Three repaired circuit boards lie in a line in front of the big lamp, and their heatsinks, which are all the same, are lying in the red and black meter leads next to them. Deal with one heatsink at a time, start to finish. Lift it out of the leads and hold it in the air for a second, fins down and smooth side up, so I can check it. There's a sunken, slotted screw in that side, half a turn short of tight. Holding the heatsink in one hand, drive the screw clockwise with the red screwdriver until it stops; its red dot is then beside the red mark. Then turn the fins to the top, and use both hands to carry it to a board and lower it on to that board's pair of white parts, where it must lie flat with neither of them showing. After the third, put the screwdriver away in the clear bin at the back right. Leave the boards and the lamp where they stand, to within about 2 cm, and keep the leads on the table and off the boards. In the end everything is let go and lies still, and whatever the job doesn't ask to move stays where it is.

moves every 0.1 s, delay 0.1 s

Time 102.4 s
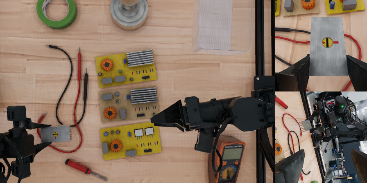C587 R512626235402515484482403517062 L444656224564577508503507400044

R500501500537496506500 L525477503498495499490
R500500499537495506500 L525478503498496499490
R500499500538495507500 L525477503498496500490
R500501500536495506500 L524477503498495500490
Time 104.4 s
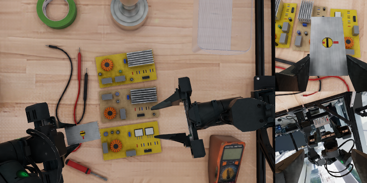C587 R512626235402515484511469405062 L466637226561578512518501402044

L501498500
L501498500
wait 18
L503499500499500497490
L506499500499499495490
L511498501497499490490
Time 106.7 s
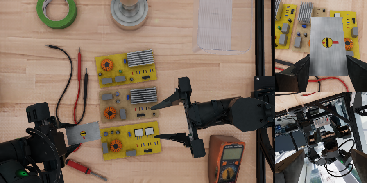C587 R512626235403516484511469405062 L467637227564576511519499402044

L515498502497499487490
L519497503496500484490
L520497503496500483490
L520497503496499482490
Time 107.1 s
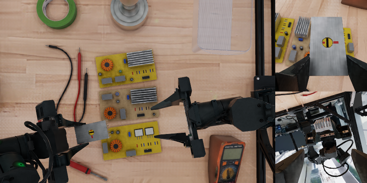C587 R512626235403516484511469405062 L474636228578562508518490402044

L520497502496499482490
L520497503496499482490
L520497503496499482490
L519497503497499483490
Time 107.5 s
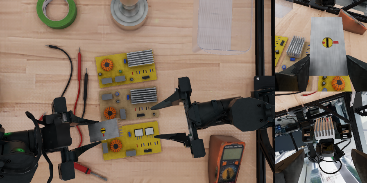C587 R512626235403516484511469405062 L483635228591540506516479403044

L516498502497500486490
L512499502497500489490
L510499501498500491490
L508499502498500493490
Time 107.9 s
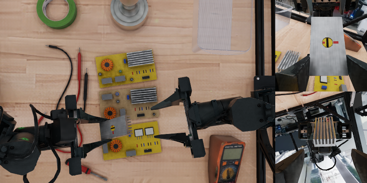C587 R512626235403516484511469405062 L488634229597524506512473404044

L507499501499500494490
L506499500499500495490
L505499500499500495490
L503501501
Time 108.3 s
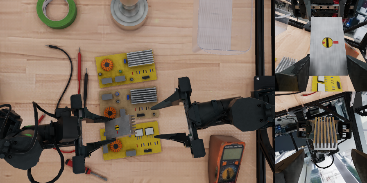C587 R512626235403516484511469405062 L491634230598517506511471405044

L504500501499500497490
L504499500499500496490
L504499500499500496490
L502499500
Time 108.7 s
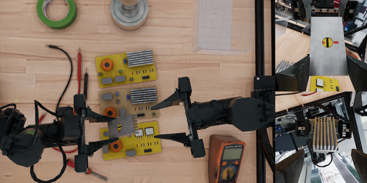C587 R512626235403516484511469405062 L492634230599512506509469405044

hold
hold
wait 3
R493501499
R485502498499501501500
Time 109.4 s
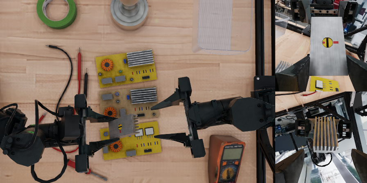C587 R512627235403516484511469405062 L493634230599512506509469405044

R478502497
R477503496499500502500
R479503497
R485503498499500502500
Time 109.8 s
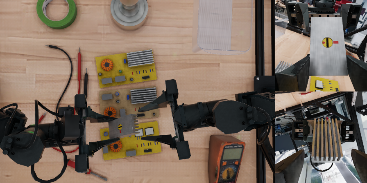C587 R503628234402514484511468406062 L493634230599512506509469405044

R488503498499501501496
R490502498
R491501498
R493502498
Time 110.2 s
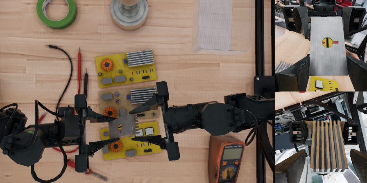C587 R499629233402513485510468406058 L493634230599512506509469405044

R494501499
R495501498
R496501499
R496500499
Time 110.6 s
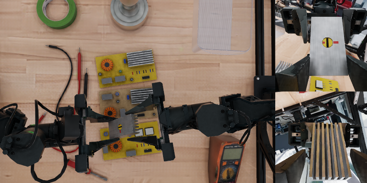C587 R497630232402513485511468406058 L493634230599512506509469405044

R496501499
R496501500
R498500500500500500460
R500499500500500500460
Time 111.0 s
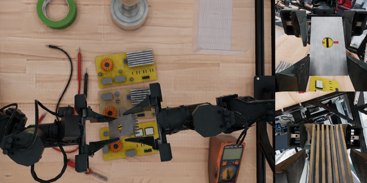C587 R496630232402513485511468406046 L493634230599512506509469405044

R500499499500500501460
R500500499500500501460
R500501501500500500460
R500499500500500500460
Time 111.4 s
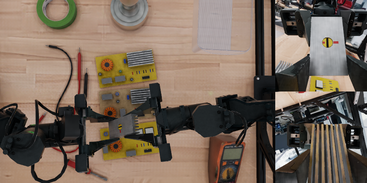C587 R496630232402513485511468406044 L493634230599512506509469405044

hold
hold
hold
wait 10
L500500500500500500519
